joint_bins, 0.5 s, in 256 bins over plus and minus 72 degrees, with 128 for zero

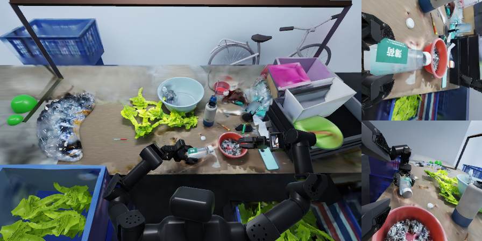R joints -92 -65 68 -60 -99 89 49, 482 -294 197, 21 91 -36, 21 -41 -89, 81. L joints -50 34 -44 -111 40 53 -34, 489 -59 53, 22 -83 -51, -97 -25 -1, 55. Camera -96 58 1105, 64 -2 -77, -2 -100 1

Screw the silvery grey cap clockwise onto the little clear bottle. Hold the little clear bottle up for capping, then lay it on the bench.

116 126 148 127 126 123 135 249 129 128 124 131 125 126 127 43
